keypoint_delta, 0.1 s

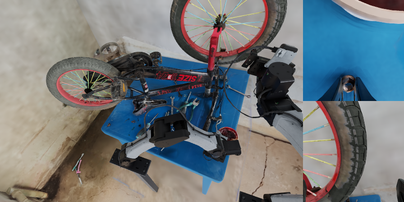R 349 468 508, 34 -5 94, 91 26 -32, 97. L 173 943 308, 13 97 22, 86 0 -52, 15. Camera 960, -14 79 59, 98 18 0

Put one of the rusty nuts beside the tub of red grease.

R500500500496499501504501499 L500500500487500507513500492
